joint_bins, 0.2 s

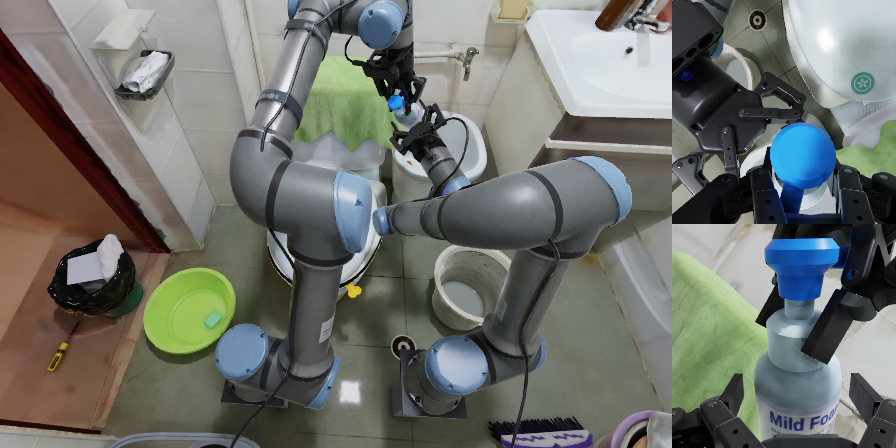R joints -69 -108 -126 57 91 -41, 628 -131 762, 93 37 6, 25 -72 65, 87. L joints -103 -115 -48 -107 77 197, 595 -106 798, -6 -21 -98, 50 84 -21, 41. Camera -179 28 1376, 56 2 -83, 6 -100 2

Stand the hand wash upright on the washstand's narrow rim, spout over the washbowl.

128 128 128 128 128 128 139 128 128 128 128 128 128 6
